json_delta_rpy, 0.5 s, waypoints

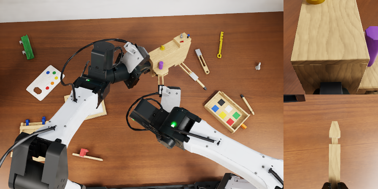R 239 -65 174, 49 -15 -86, -15 -98 9, 7. L 405 1 196, 42 -79 -45, -88 -48 1, 14. Camera 27 32 896, 37 -2 -93, -5 -100 0

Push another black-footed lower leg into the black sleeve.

{"right": {"position": {"x": 0.4, "y": 20.6, "z": 14.9}, "rotation": {"roll": 2.4, "pitch": -0.9, "yaw": 6.9}, "grip": 0.00}, "left": {"position": {"x": -0.2, "y": 0.0, "z": -0.3}, "rotation": {"roll": 0.0, "pitch": 0.1, "yaw": 0.0}, "grip": 0.00}}
